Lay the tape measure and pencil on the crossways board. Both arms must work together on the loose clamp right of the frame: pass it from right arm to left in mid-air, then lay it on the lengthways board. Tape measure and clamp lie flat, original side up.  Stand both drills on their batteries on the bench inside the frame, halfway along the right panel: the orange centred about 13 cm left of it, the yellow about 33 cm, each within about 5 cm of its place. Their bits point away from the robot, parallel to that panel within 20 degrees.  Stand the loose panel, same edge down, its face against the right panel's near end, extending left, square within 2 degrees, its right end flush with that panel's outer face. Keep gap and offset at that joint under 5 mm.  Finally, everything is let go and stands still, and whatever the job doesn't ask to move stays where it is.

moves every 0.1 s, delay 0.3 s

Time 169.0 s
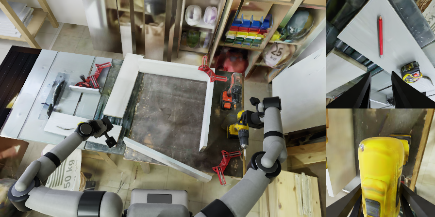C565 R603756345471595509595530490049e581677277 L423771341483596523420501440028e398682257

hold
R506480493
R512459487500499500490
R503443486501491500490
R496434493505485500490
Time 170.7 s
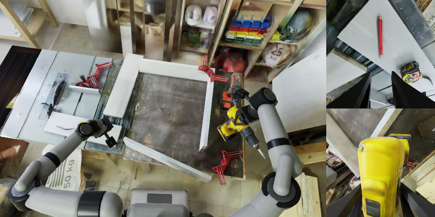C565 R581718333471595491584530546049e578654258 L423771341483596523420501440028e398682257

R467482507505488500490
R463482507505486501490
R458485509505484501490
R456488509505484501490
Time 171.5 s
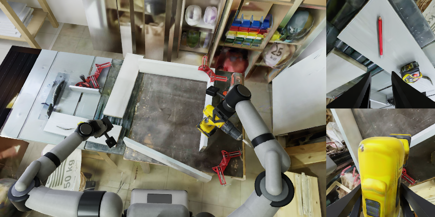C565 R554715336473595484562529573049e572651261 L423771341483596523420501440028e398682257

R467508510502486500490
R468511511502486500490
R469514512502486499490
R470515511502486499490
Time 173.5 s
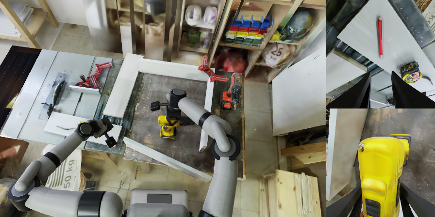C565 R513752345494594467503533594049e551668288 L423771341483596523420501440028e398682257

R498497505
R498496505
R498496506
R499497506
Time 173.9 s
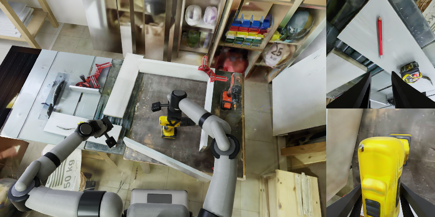C565 R514755346494594468504532595049e551670289 L423771341483596523420501440028e398682257

R499498506
R499500506
R499502506
R499501506
R499501506
R498501505
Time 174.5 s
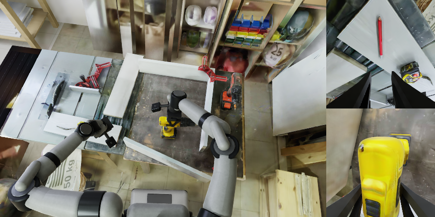C565 R514756346494595468504532595049e551670289 L423771341483596523420501440028e398682257

R498501505
R498500505
R498500505
R498501505
R498500505
R498500505503499500532
R498500505503499500532
R498500505502499500529
R499499501500500500509
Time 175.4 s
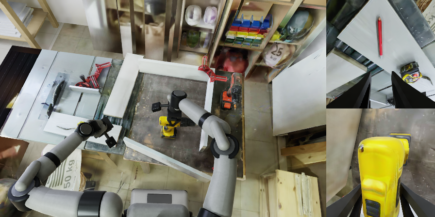C565 R514756347494595468504532595051e551670289 L423771341483596523420501440028e398682257

hold
hold
hold
R501476503
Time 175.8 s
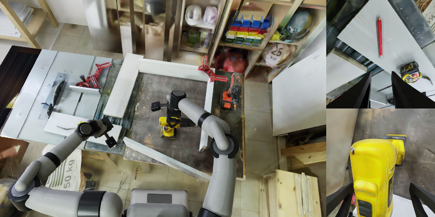C565 R513756348494595471504529595079e551670289 L423771341483596523420501440028e398682257

R502452507
R502443512503501499500
R504450511505501497500
R506476501507503492508
R508494496511505488508
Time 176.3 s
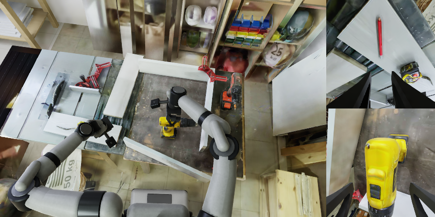C565 R513742350494596471504529596079e549665287 L423771341483596523420501440028e398682257

R504502492514503488507
R500502491515502490500
R501495495517501492500
R500492496518498493500
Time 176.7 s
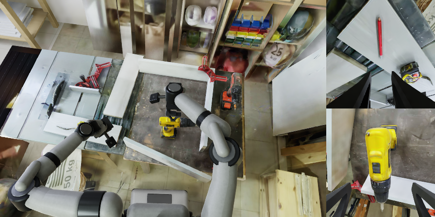C565 R514737349506599484511515598087e548658283 L423771341483596523420501440028e398682257

R499491496519497493500
R499492495518497494500
R498492495518497494500
R498491496518497494500
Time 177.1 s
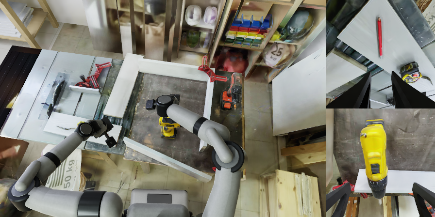C565 R513735348517598511509488599088e549654279 L423771341483596523420501440028e398682257

R499494496511498496500
R500497497503500499500
R503498499
R502499500
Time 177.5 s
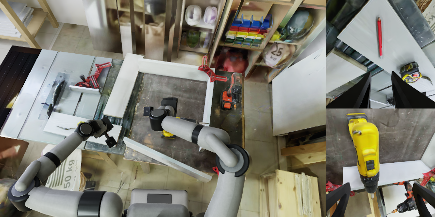C565 R512733346523592532502466594088e550652277 L423771341483596523420501440028e398682257

R502499499
R502499499
hold
hold
hold
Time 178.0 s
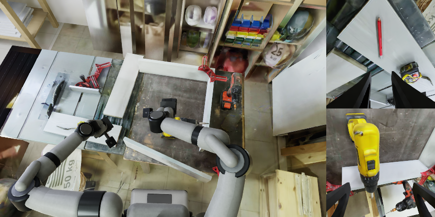C565 R512733346524592532503466594088e550652276 L423771341483596523420501440028e398682257

hold
R501515500496501498500
R501530500492502495500
R500536499491502494500
R499536498494500495500
R500529501498500498500
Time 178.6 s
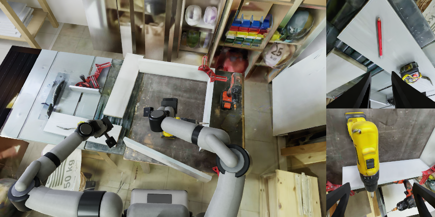C565 R513736347526592528506470595088e549654278 L423771341483596523420501440028e398682257

R502525502
R503522501
R502518501
R501515501
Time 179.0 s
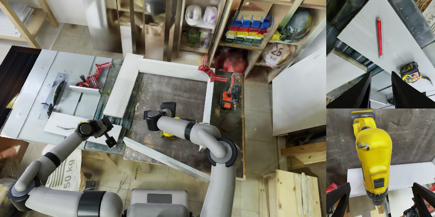C565 R513747347529593522506475597088e546660284 L423771341483596523420501440028e398682257

R501510501
R501508501
R501508501
R501510501
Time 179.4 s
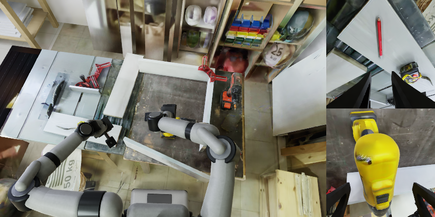C565 R514752347529593522506475597088e547663286 L423771341483596523420501440028e398682257

R501511501
R501511501
R501508501500499498460
R501505501500499498460
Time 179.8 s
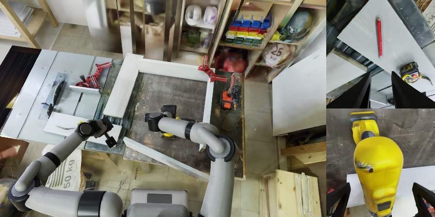C565 R514754347529593522506475597088e547665287 L423771341483596523420501440028e398682257

R500502501500499499460
R500501501500500499460
R500501502500499499460
R501501502500499499460
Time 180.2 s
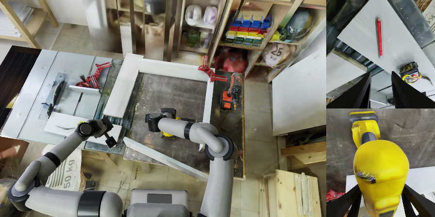C565 R514756347530593522506476597051e546666288 L423771341483596523420501440028e398682257

R501501501500499500460
hold
hold
hold
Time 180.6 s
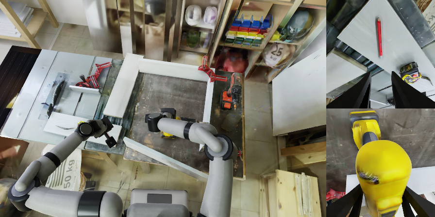C565 R514756347530593522505476597051e546665287 L423771341483596523420501440028e398682257

hold
R500481503
R501461506500498500490
R494465516501491501490
R487474533506483502490
R486487537505481502490
R489491531503482502490
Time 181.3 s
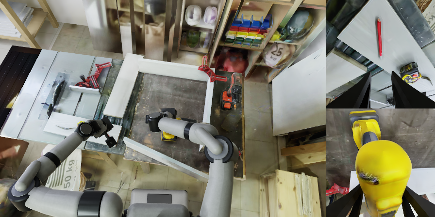C565 R512750349528594521495479598051e545662285 L423771341483596523420501440028e398682257

R486491532503481503490
R484489533503481503490
R487489533503482503490
R485488534504482503490
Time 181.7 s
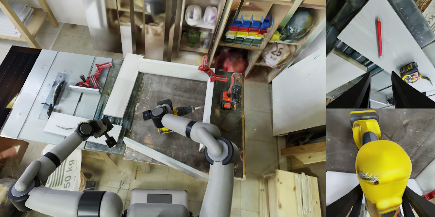C565 R507751359517594528469478593051e545662285 L423771341483596523420501440028e398682257

R482488532503481503490
R482488530503481503490
R481488527503481502490
R480488524503481502490
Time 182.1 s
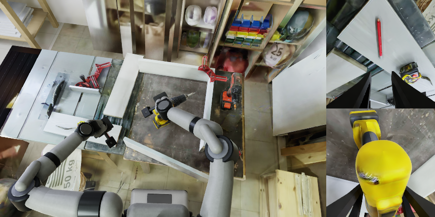C565 R503751370506595532446476581051e546666288 L423771341483596523420501440028e398682257

R479487521503481502490
R478486520504481501490
R478486518504482501490
R476485515504481501490
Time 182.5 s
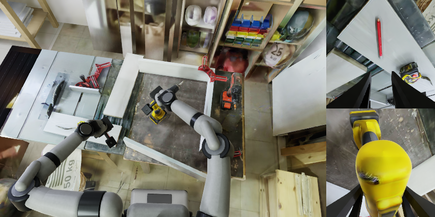C565 R497751377497595533426476563051e543671291 L423771341483596523420501440028e398682257

R474485512504481501490
R474486510504481501490
R475487509504482501490
R476488509504483501490
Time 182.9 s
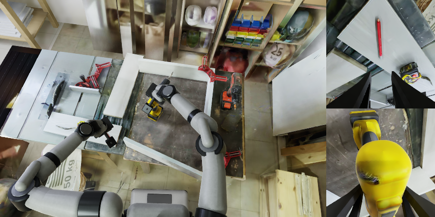C565 R491751381490594533411477540051e538675294 L423771341483596523420501440028e398682257

R482496507503490501490
R487502505502495502490
R491501502501498502490
R493497503501500503490
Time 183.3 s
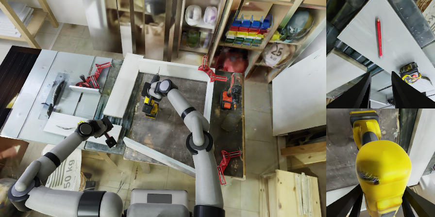C565 R485752384486593533405478521051e532679295 L423771341483596523420501440028e398682257

R494495505502501503490
R495493505502501503490
R495493505502501502490
R495493505502500502490
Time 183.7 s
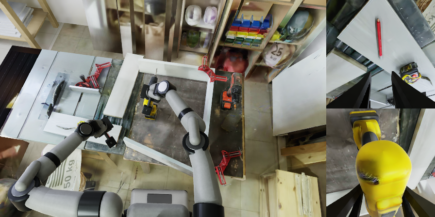C565 R484755383485594532405478520051e530681296 L423771341483596523420501440028e398682257

R496495505502500502490
R496497503
R496499502
R496501502
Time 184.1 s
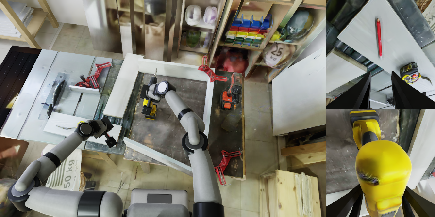C565 R484756384485593533405477520051e529682296 L423771341483596523420501440028e398682257

R495501502
R495500501
R495500501e504501501
R495500500
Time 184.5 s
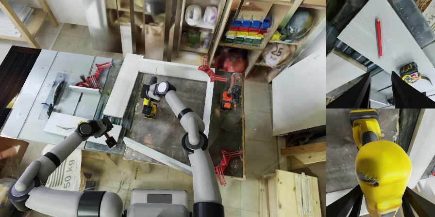C565 R484756384484593533405477519051e529682296 L423771341483596523420501440028e398682257

R495500499
R496500499
R496500499
R496500499
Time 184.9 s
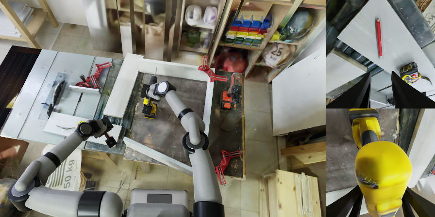C565 R484756385485593534405477519051e530682296 L423771341483596523420501440028e398682257

R496500499500500502532
R496500499500500502532
R496499499500500502529
R498499499500500500509
hold
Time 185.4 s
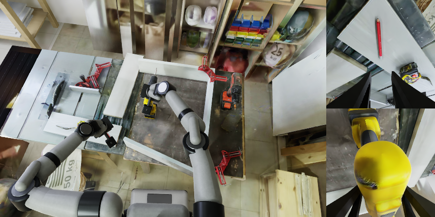C565 R483756385483592534405476519073e530682296 L423771341483596523420501440028e398682257

hold
hold
hold
hold
hold
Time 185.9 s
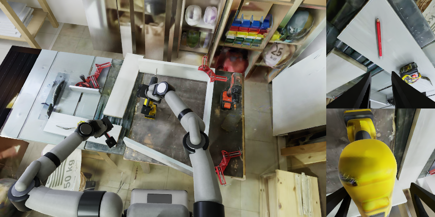C565 R482756384483592534405475519081e530681296 L423771341483596523420501440028e398682257

hold
R502476498
R503453496
R506442499502502501500
R509448500502504501500
R513471502504510503500
R516488506506515505500
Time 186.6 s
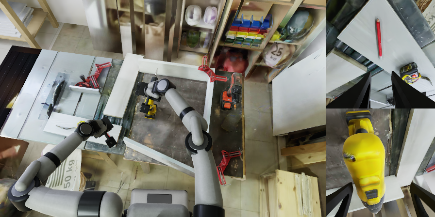C565 R482742383482592534405474520081e533676294 L423771341483596523420501440028e398682257

R518500505506517506500
R519499507507518506500
R517497507507517507500
R515498506507517507500
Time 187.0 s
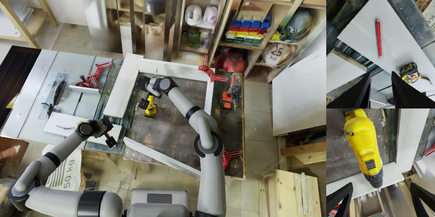C565 R487736384484588544414466537081e540668290 L423771341483596523420501440028e398682257

R516499506507517507500
R516500506507517506500
R515499507507517506500
R515500506507517506500
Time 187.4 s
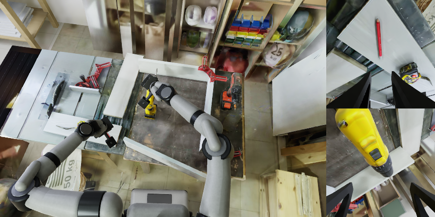C565 R491735385488583554427455551081e545666288 L423771341483596523420501440028e398682257

R515500505507517507505
R515502505506517507505
R516503506506517507500
R514504505506517507500
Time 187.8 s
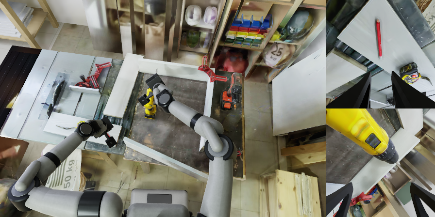C565 R497735388495576565445444562083e546666288 L423771341483596523420501440028e398682257

R511503504506516507500
R510502505507516507500
R509503504507516507500
R508505503506516507500
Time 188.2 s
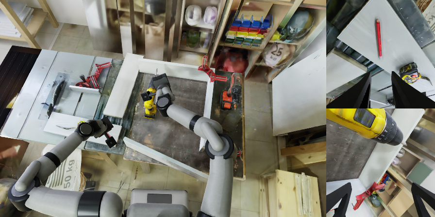C565 R506735390508569572471433568085e547669290 L423771341483596523420501440028e398682257

R511504504506517507500
R513503505506517507500
R519503505506517507500
R521503505505517508500
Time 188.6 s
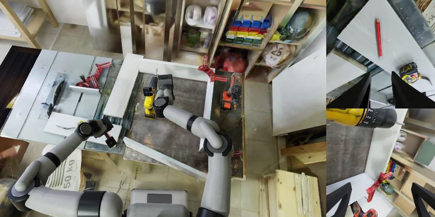C565 R509736391517565574491426567085e546674292 L423771341483596523420501440028e398682257

R525503504505517509500
R528502504505517509500
R531503503504517509505
R538503503504518509505
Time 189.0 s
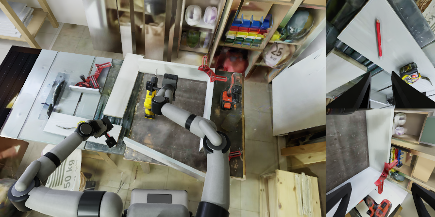C565 R516735393528561574515421559085e547680295 L423771341483596523420501440028e398682257

R541502503504517509500
R543503502503517510500
R542502501502516510500
R541501500502514510500e522524499
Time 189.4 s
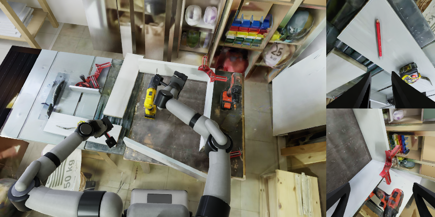C565 R527734394536561571538421548089e552687297 L423771341483596523420501440028e398682257

R531502500502510506500e518521499
R533504500502510506500
R537503499502511508500
R536500500502510507500
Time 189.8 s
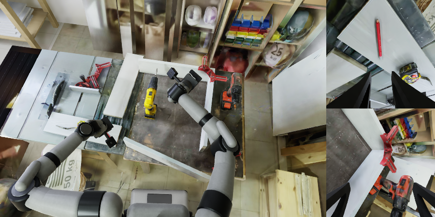C565 R541732394539564566558427536089e559694296 L423771341483596523420501440028e398682257

R537499500501511506500
R536500499501511509500e511521498
R533500499502510508500e509522498
R534504499501510507500
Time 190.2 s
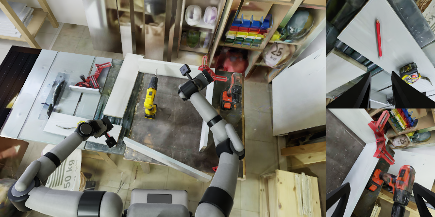C565 R554732394541566562569432526089e565699295 L423771341483596523420501440028e398682257

R537505499501511508500
R535501499501511507500
R537500499502511507500e502513499
R537502499501512509500e500513500
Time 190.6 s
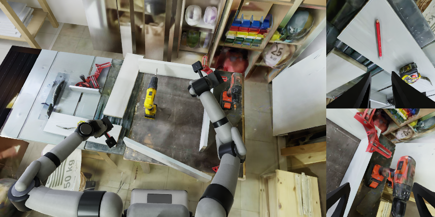C565 R565731394540570559580442515089e568704295 L423771341483596523420501440028e398682257

R532504499501510508500
R530503499501510508500
R531501500501510508500
R532502500501510507500
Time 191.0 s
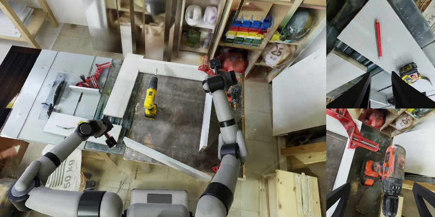C565 R580729394541573555587451500089e569707294 L423771341483596523420501440028e398682257

R519500501501506504500e496501502
R516497501502505503500e496501502
R511501501501504504500
R512503500500504504500
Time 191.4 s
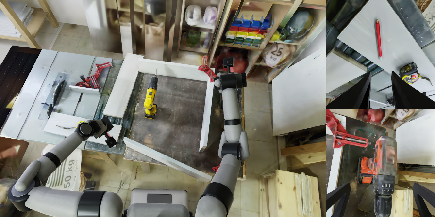C565 R592729393540576551591460488089e569706295 L423771341483596523420501440028e398682257

R513501500500504503500
R510498502501503502500
R508498502502503502500
R508500501501503502500
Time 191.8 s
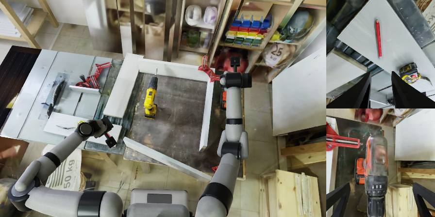C565 R596729393539578549592464484089e568704295 L423771341483596523420501440028e398682257

R509501501500503502500
R510501501500503501500
R507498501e496501502
R503499501e497504501
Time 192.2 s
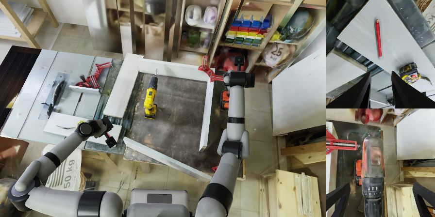C565 R598729393538579548593468480089e568702296 L423771341483596523420501440028e398682257

R499502500
R498505500
R500504500
R500503500
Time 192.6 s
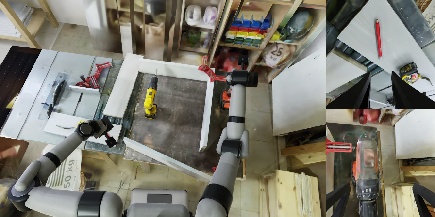C565 R600728394538578549592468478089e567701296 L423771341483596523420501440028e398682257

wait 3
R500516501500500503500
R501531503500500507500
R500540503500499509500
R500537503499499506500
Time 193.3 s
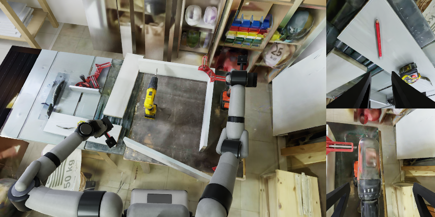C565 R600731394537579549593470478089e567703296 L423771341483596523420501440028e398682257

R501528505
R501521504
R500515504
R501512504
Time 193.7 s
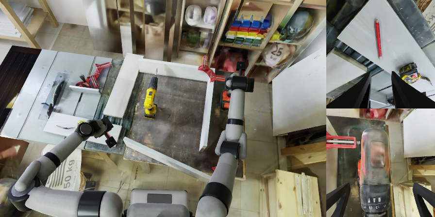C565 R601744395532582548595476479089e566706296 L423771341483596523420501440029e398682257

R501513502
R501506501
R500502502
R501504503
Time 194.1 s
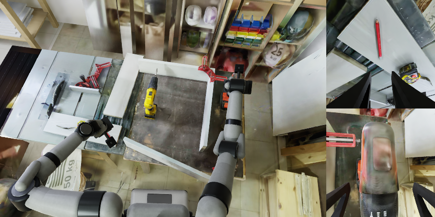C565 R601750396532582548595476479089e565706296 L423771341483596523420501440029e398682257

R501507503
R500508501
R500503503
R501500503501499501460
